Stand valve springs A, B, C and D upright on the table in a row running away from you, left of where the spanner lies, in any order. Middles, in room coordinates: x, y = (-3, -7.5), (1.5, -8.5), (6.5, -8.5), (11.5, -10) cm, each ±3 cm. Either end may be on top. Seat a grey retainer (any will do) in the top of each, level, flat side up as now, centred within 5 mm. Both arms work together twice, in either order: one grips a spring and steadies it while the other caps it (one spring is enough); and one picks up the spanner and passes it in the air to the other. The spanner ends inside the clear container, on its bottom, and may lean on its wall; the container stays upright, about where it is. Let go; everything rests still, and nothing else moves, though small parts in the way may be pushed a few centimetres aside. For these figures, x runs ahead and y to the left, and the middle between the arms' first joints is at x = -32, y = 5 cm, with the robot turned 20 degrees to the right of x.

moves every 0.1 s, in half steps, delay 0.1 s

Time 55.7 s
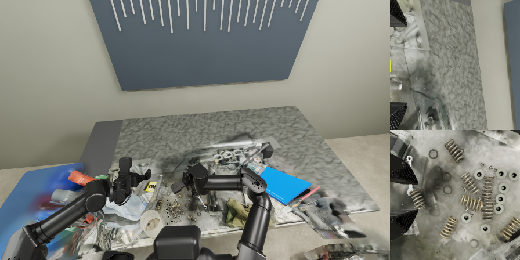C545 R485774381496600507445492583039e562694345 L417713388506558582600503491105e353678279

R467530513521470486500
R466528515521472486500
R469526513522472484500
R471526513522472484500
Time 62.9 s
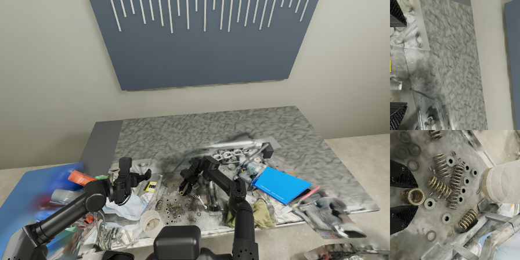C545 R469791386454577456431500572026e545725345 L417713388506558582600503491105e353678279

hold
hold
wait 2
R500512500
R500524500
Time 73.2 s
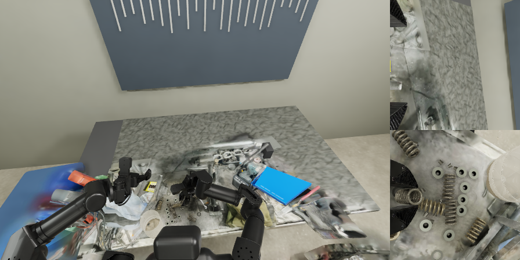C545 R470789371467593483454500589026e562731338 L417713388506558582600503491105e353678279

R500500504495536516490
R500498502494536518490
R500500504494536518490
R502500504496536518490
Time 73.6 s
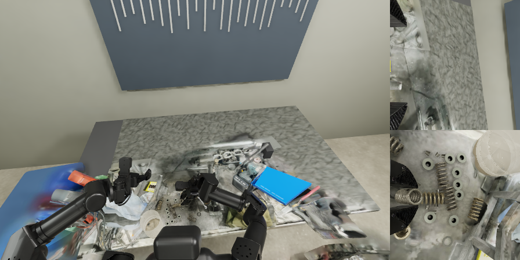C545 R470789373452587490479500598026e566738333 L417713388506558582600503491105e353678279

R500498502498534518490
R500500502499534516490e512546457
R500500502499536516490
R500498502500536518490
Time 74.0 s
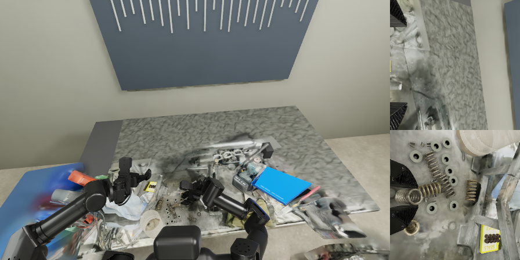C545 R470789374442581503505500600026e568748324 L417713388506558582600503491105e353678279

R498498500502534518490
R498500498502534518490
R498498498504536518490
R500500498504536518490
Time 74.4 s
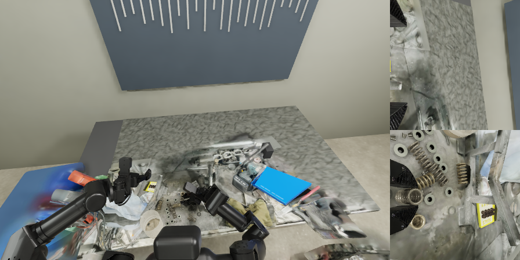C545 R470789375436573522531499595026e565760312 L417713388506558582600503491105e353678279

R498500498505534516490
R500500498505536516490
R498498496506536517490
R501502494503520510490e481520446
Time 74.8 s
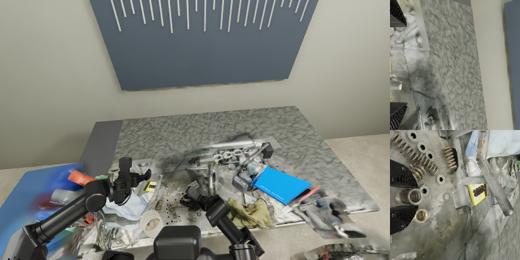C545 R470789376436564542555499584026e558770296 L417713388506558582600503491105e353678279

R499502492e501504486
R506498505
R504498502
hold
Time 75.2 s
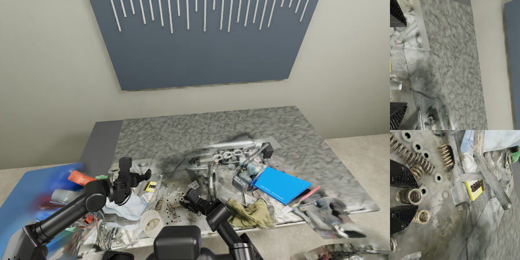C545 R470789375436562546559501581026e556773290 L417713388506558582600503491105e353678279

hold
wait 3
R502514500
R504526500
R506532499
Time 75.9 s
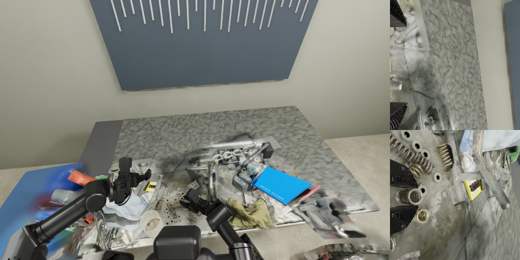C545 R470790376436561546559500581026e557773290 L417713388506558582600503491105e353678279

R502526498
R500518500
R500514498
R500508498500500498514
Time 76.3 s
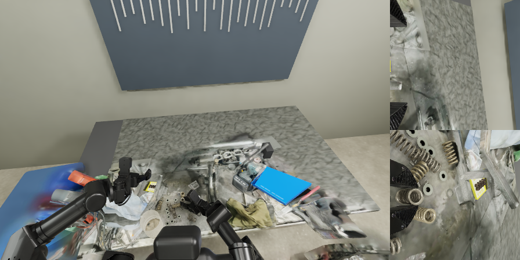C545 R471793376436561546559500581026e558773288 L417713388506558582600503491105e353678279

R500504498500500498512e509496507
R500502500498500500510e509496507
hold
R506492501
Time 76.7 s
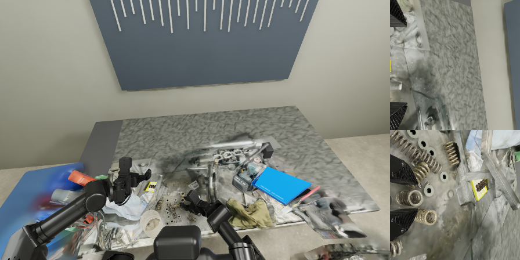C545 R470794375436562546559500581037e559772288 L417713388506558582600503491105e353678279

R507482495
R511468495495500491500
R514466495489500485500
R518464518488498479500
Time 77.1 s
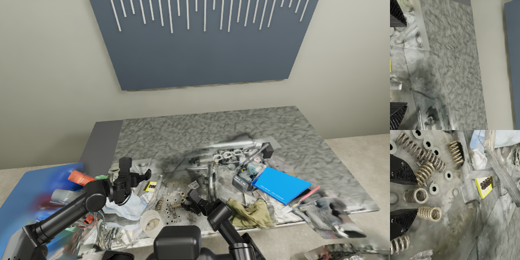C545 R474792374440567544560501580037e559771293 L417713388506558582600503491105e353678279

R527480533482498474500
R555494553477502464500e573356686
R566490564472504457500e553336692
R572486569468506453500e527322685
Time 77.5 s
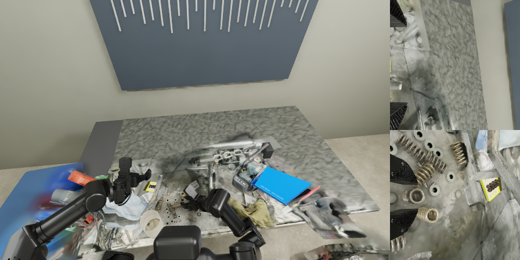C545 R473792375446576536557501582037e561762311 L417713388506558582600503491105e353678279

R576484573468508451500e505322667
R568480569477508462500e501352623
R559480562483508466500e484378589
R538492544488506473500
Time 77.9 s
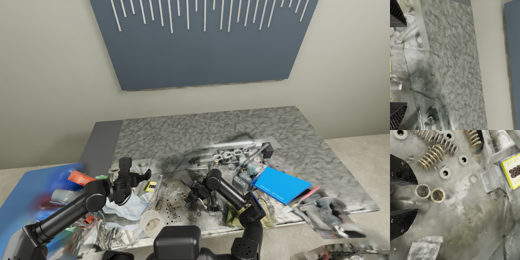C545 R481792383465591522558502581038e562740333 L417713388506558582600503491105e353678279

R514502519488500479500
R507500511493500489500e488450525
R509496511493500487500
R515500511488500481500
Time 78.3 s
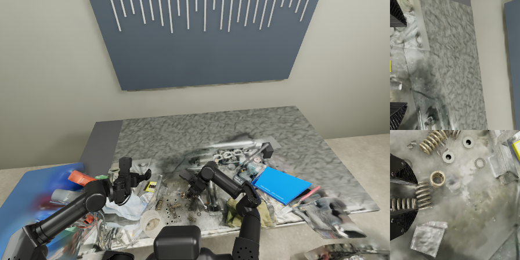C545 R484792387477596516559501581038e556727342 L417713388506558582600503491105e353678279

R511498513486500481500
R513496513484500476500
R515496513483502470500
R511492513492502479500
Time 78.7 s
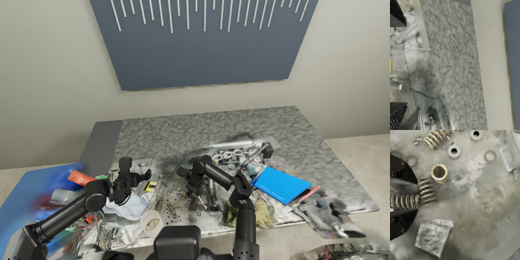C545 R485793388491600503559503581038e546715347 L417713388506558582600503491105e353678279

R513492513501502492500
R508496503
R502496500
hold
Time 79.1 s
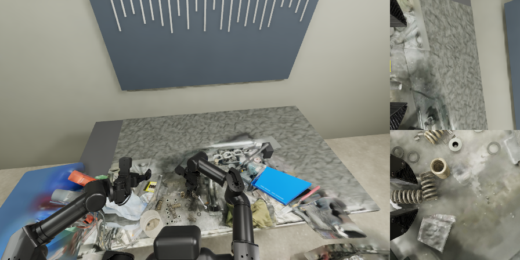C545 R486793390498600501559500581038e539709349 L417713388506558582600503491105e353678279

hold
hold
hold
hold
